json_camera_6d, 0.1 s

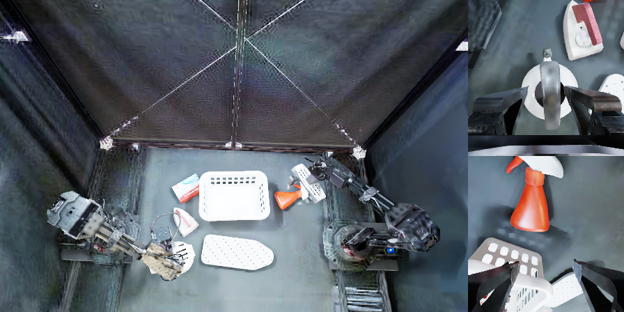R 239 151 1161, -33 56 76, 49 79 -37, 62. L -225 353 1084, -20 7 98, 92 -33 21, 48. Camera 1245, 3 -44 -90
{"right": {"position": [0.239, 0.151, 1.161], "rotation": [0.807, -0.249, 0.536, 0.490, 0.789, -0.371], "gripper": 0.062}, "left": {"position": [-0.225, 0.353, 1.084], "rotation": [-0.335, -0.942, 0.000, 0.922, -0.327, 0.208], "gripper": 0.048}}

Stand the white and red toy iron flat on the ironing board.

{"right": {"position": [0.239, 0.151, 1.161], "rotation": [0.807, -0.248, 0.536, 0.489, 0.789, -0.371], "gripper": 0.062}, "left": {"position": [-0.213, 0.346, 1.041], "rotation": [-0.349, -0.937, 0.009, 0.919, -0.341, 0.201], "gripper": 0.048}}
